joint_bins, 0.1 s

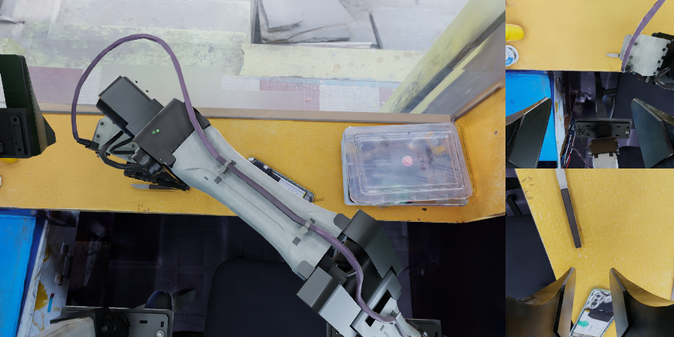R joints 52 129 116 -58 -7 -27, 294 140 89, 10 34 -93, 98 -18 4, 36. L joints 11 84 110 -87 5 9, 272 297 311, 49 1 -87, 2 -100 -1, 87. Camera 130 -2 703, 27 1 -96, 3 -100 0

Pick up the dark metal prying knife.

130 143 146 124 127 126 105 128 128 128 128 128 128 255
